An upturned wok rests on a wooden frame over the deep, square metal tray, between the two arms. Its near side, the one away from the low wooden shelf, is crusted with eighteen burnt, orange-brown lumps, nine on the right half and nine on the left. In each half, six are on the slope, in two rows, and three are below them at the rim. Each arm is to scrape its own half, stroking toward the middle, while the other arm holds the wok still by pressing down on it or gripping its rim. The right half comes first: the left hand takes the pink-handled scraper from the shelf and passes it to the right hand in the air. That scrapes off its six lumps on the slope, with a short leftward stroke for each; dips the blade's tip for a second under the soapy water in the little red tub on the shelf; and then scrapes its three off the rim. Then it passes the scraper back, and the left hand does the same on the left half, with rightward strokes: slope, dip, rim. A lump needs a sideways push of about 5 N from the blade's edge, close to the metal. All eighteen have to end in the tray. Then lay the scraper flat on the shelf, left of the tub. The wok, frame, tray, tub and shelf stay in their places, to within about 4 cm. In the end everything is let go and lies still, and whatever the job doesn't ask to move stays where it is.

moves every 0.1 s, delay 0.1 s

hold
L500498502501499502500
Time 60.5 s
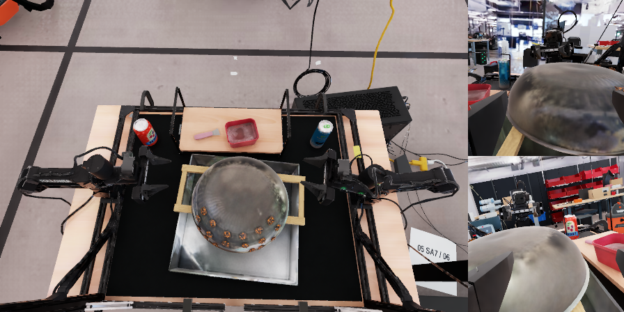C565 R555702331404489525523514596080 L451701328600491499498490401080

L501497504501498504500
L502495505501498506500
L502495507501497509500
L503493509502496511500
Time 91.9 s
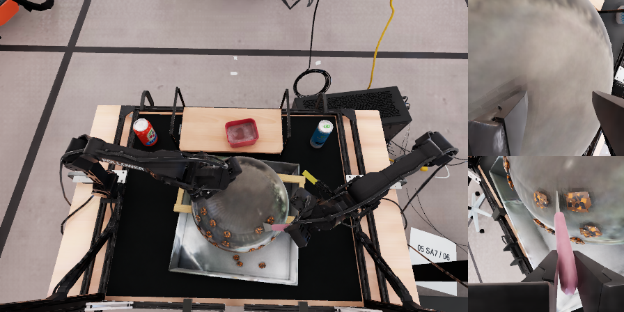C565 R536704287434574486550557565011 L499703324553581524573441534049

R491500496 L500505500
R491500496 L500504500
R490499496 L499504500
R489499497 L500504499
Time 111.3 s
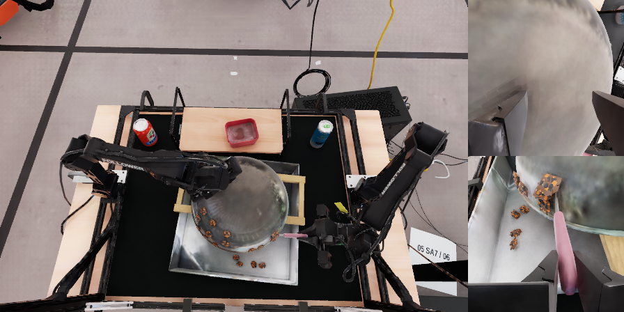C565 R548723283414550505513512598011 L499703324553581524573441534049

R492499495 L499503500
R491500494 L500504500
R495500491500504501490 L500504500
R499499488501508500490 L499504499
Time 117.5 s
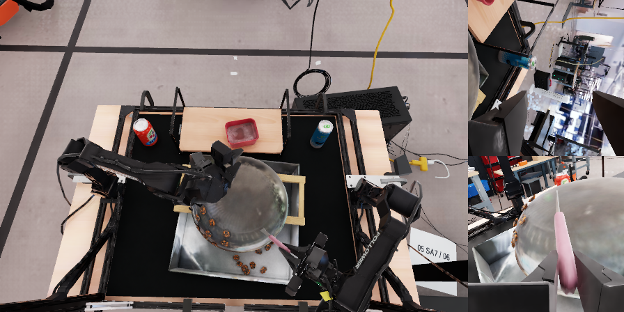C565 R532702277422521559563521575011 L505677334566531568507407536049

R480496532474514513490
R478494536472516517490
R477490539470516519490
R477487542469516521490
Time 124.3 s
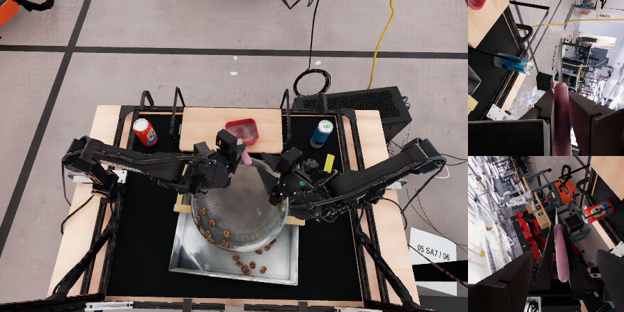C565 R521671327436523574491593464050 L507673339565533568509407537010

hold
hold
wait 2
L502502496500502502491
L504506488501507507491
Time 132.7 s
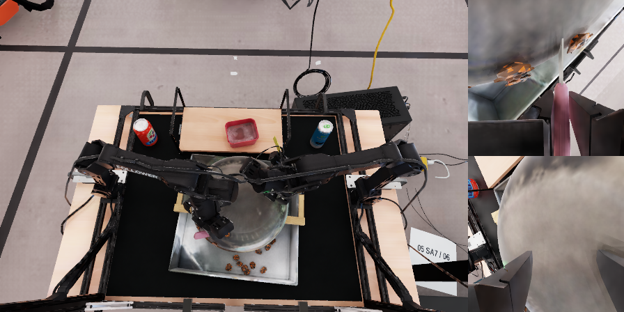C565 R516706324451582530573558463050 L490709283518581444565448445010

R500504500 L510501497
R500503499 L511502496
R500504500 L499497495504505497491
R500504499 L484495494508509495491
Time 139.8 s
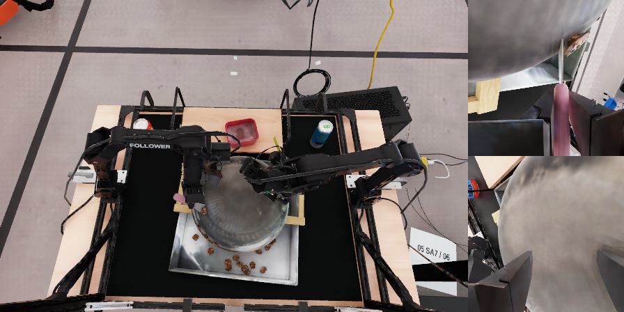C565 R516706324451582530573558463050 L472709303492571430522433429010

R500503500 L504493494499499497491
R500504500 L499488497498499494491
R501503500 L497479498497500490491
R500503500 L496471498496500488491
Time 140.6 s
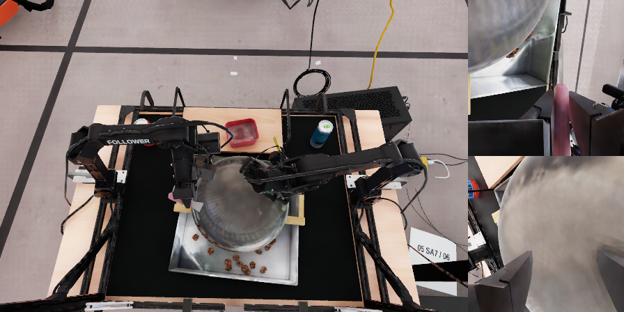C565 R516706324451582530573558463050 L472693300508566426508425434010

R500504500 L498480498498500493491
R500504500 L500493499
R500503500
R501503499
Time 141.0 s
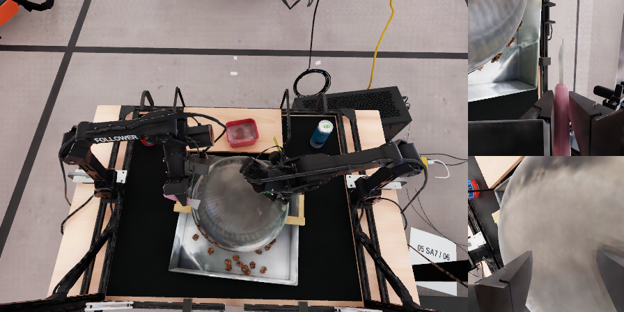C565 R516706324451582530573558463050 L471686300513564424502423436010

R500503500
R500504499
R501503499
R500504500
R500504499
R501503500
R501503500 L501501501
R501503500 L504501504500497502491
R500504500 L508502507500493504491
R500504499 L512503511500490506491
R500503499 L517504516501487508491
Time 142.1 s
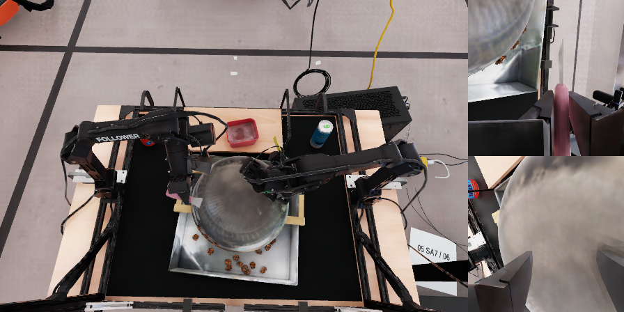C565 R516706324451582530573558463050 L473687302515564425509423436010

R501503500 L520505520501485509491
R501503500 L522507523501482510491
R500503500 L524508526500480512491
R500504499 L526508530499477513491
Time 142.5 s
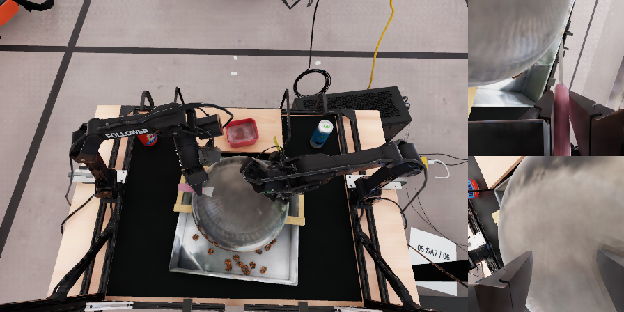C565 R516706324451582530573558463050 L483690311524569431537428441010

R500504500 L526508533499475513491
R501503500 L526510537499474513491
R501504500 L527511539498472513491
R500504500 L526511541497471513491
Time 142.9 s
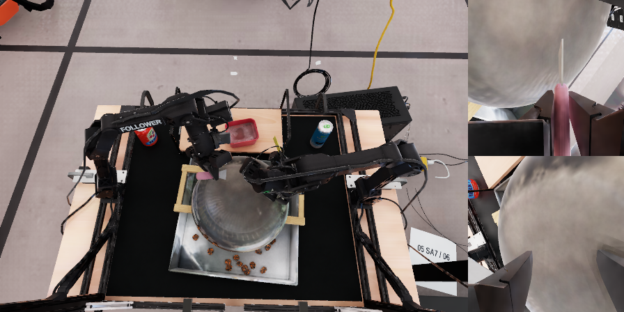C565 R516706324451582530573558463050 L494695326534573441567437461010

R500504500 L525512543496470512491
R501503500 L523512545496470512491
R500504500 L521513546496470511491
R500503500 L518512546495470510491
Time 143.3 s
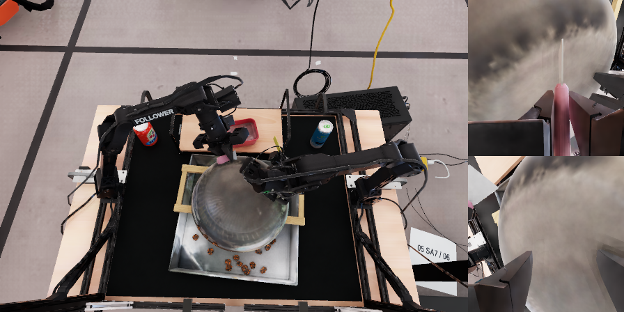C565 R516706324451582530573558463050 L503699342542577452585448492010

R501503500 L516513546494471509491
R500504499 L515511545494472508491
R500503500 L512511542495473508491
R500503500 L510511540495475506491
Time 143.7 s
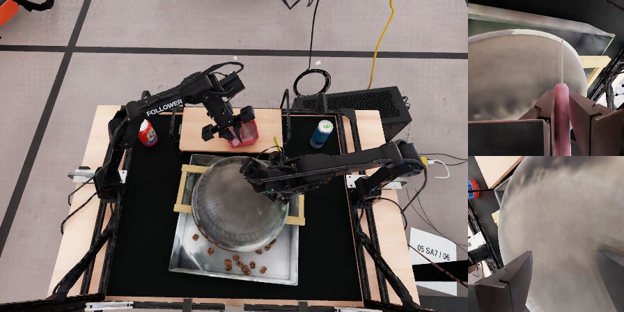C565 R516706324451582530573558463050 L509705361548580465587461530010

R500503500 L507510536495477505491
R501503500 L505509533496480504491
R501504499 L504507527496483503491
R500504499 L503506522497487502491
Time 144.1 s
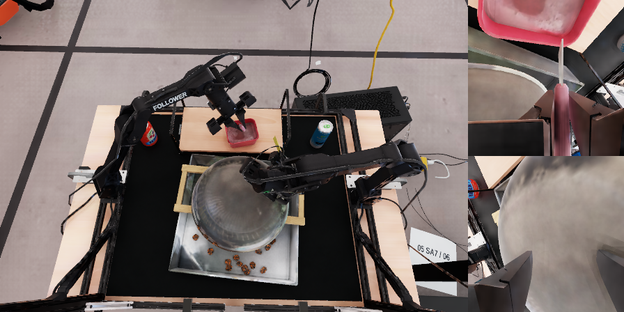C565 R516706324451582530573558463050 L511709375552582476576469558010

R500504500 L502505517497490502491
R500503500 L501502511499494501491
R501503500 L500501504
R501504500
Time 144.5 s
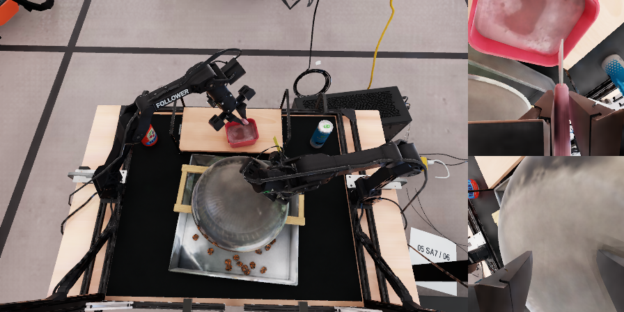C565 R516706324451582530573558463050 L512711381552583480569473567010

R500503500
R500503500
R500503500
R500504500
R501504500
R500503500
R500504500
R501504500
R501504500
R501503499
R500504500
R500503499
R501503499
R500503499 L501507500
R500503500 L502523501500501501491
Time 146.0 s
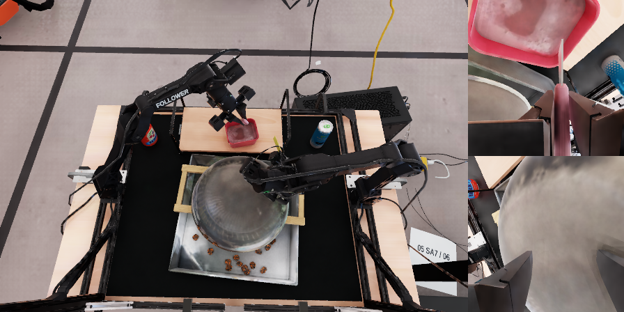C565 R516706324451582530573558463050 L512712381552583480569473567010

R500503500 L502541501499501502491
R500503500 L500551499499501503491
R501504500 L497548498
R500503500 L497533497500501502491
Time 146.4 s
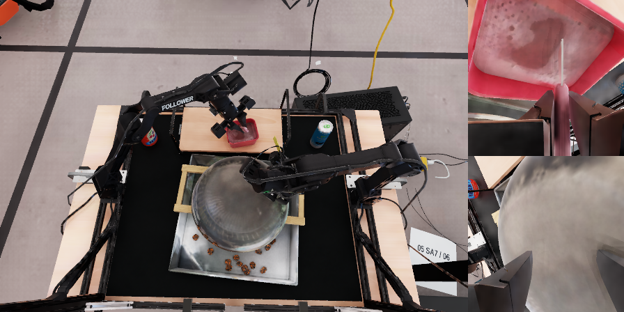C565 R516706324451582530573558463050 L512727381550584479570475567010

R500504500 L498513498
R500503500
R500503500
R501504500
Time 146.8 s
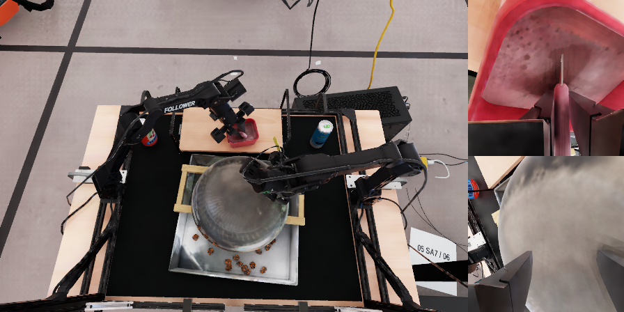C565 R516706324451582530573558463050 L511733380549585478571476566010

R501504500
R500504500
R500504500
R500504500
R500503500
R501503500
R501503500
R500503499
R500504499
R501504500
R501504500
R500504499
R500503499 L500492500
R500503500 L500485499501499499491
R501504500 L498474499503499499491
R501504500 L497466498504498499491
R500504500 L496463495503498499491
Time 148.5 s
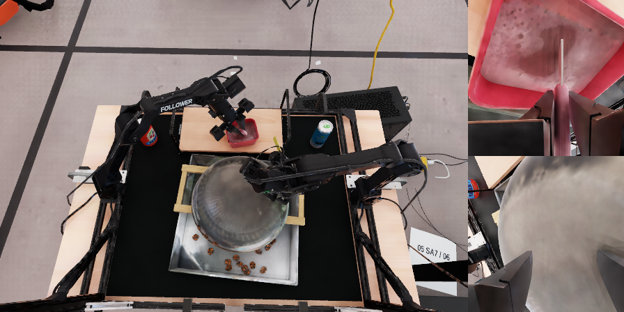C565 R516706324451582530573558463050 L511725380550585481570473566010

R500504500 L496464495502499499491
R501503500 L495464496503499499491
R501503499 L495463496503498499491
R500503500 L495464495503498499491
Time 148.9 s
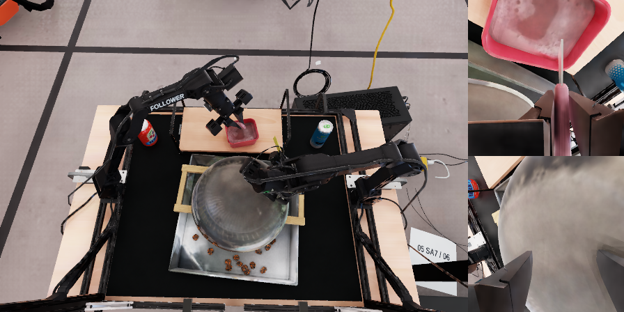C565 R516706324451582530573558463050 L509710378552584486568470566010

R500504500 L495464495503499499491
R500504499 L497479498
R500504500 L499493499
R501503500 L499502500
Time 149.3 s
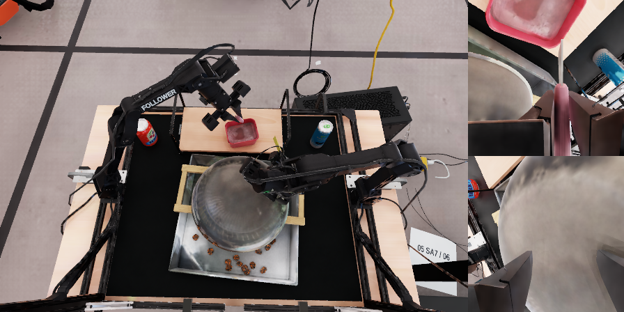C565 R516706324451582530573558463050 L507698377553584489567466566010

R500503500
R501504500
R501503500
R500504500
R500503500
R501503499
R501503500
R500503500
R500504500
R501503499
R501504500
R500503499
R500504500
R501503500 L501499497501501500491
R500503500 L501500487503506500491
R500503500 L500498474506512500491
R501504500 L498498461509518500491
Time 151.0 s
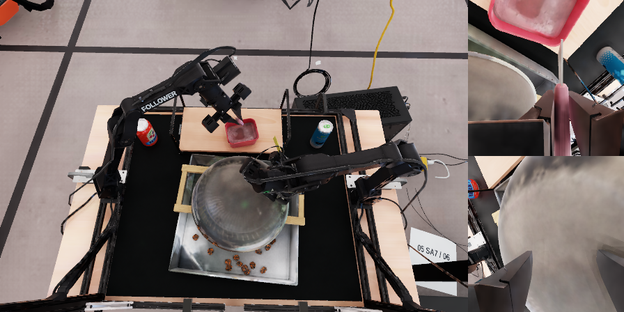C565 R516706324451582530573558463050 L507699373552585488570465562010

R501504500 L495497451512523500491
R500503500 L491498443515527500491
R500504500 L485498436517531499491
R500504500 L479500434518535499491
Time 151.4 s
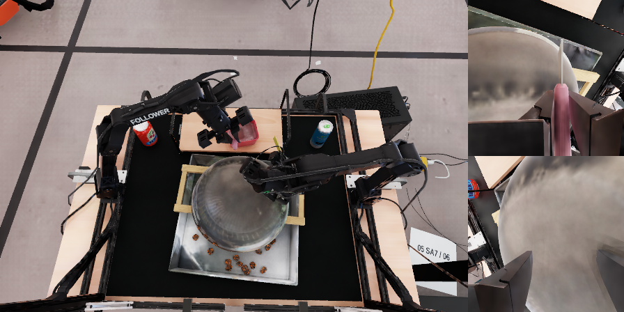C565 R516706324451582530573558463050 L504697349548587486587455522010

R501504500 L473502432519538499491
R501504500 L467504434520540498491
R500503499 L461506437520540496491
R500504500 L456509444520540496491
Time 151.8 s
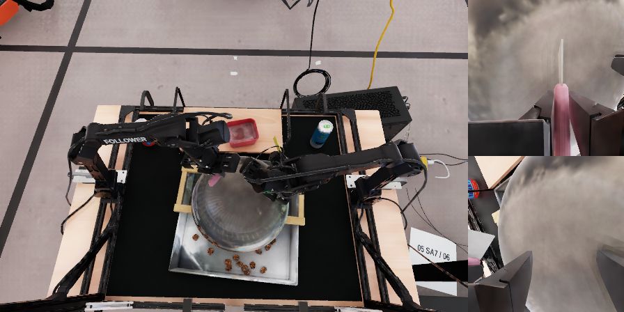C565 R516706324451582530573558463050 L494697324544588484583453469010

R500503500 L453511451520540496491
R501504500 L453513458519539496491
R501503500 L454514465517537495491
R500504500 L457515472516535495491
